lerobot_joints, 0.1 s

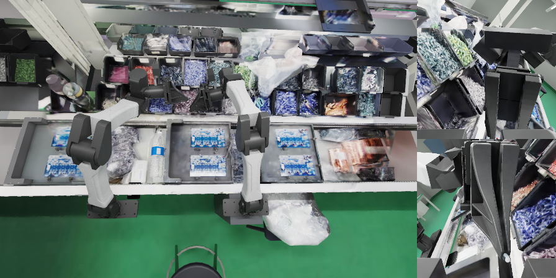R joints 10 138 116 -64 -79 -49, 414 -44 218, -15 97 -18, 81 2 -59, 24. L joints -16 126 82 29 63 -25, 451 -15 237, 18 -98 -12, -75 -21 62, 3. Camera 36 -67 956, 31 -6 -95, -1 -100 6
{"right_j1.pos": 9.7, "right_j2.pos": 138.5, "right_j3.pos": 116.4, "right_j4.pos": -63.7, "right_j5.pos": -79.5, "right_j6.pos": -48.9, "right_grip.pos": 32, "left_j1.pos": -15.9, "left_j2.pos": 125.8, "left_j3.pos": 82.4, "left_j4.pos": 28.6, "left_j5.pos": 62.9, "left_j6.pos": -25.4, "left_grip.pos": 4}

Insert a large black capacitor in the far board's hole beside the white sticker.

{"right_j1.pos": 10.0, "right_j2.pos": 137.5, "right_j3.pos": 115.2, "right_j4.pos": -63.5, "right_j5.pos": -80.0, "right_j6.pos": -48.3, "right_grip.pos": 32, "left_j1.pos": -14.3, "left_j2.pos": 124.6, "left_j3.pos": 78.7, "left_j4.pos": 32.6, "left_j5.pos": 69.1, "left_j6.pos": -25.4, "left_grip.pos": 0}
